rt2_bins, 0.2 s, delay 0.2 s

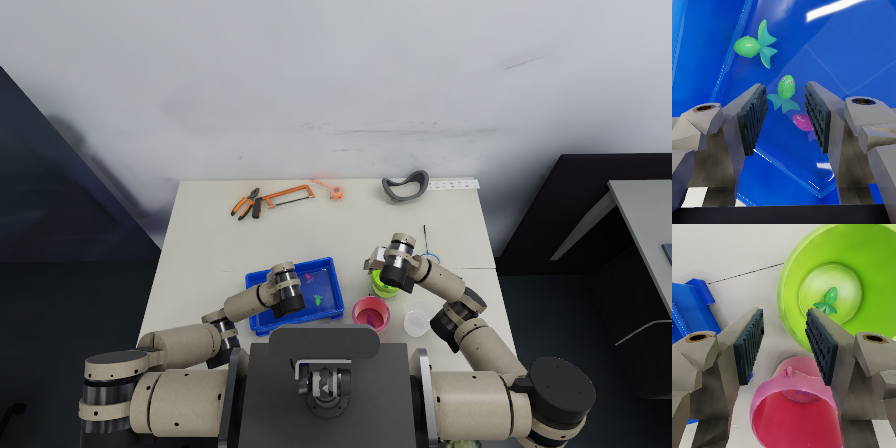R 412 -129 132, 18 14 -97, -19 -97 -17, 30. L 367 179 75, 18 18 -97, -64 -72 -25, 28. Camera -91 -26 1241, 52 2 -85, 1 -100 -2

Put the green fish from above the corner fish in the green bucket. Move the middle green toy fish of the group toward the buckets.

0 100 167 128 136 123 144 152 128 128 128 128 128 128 157
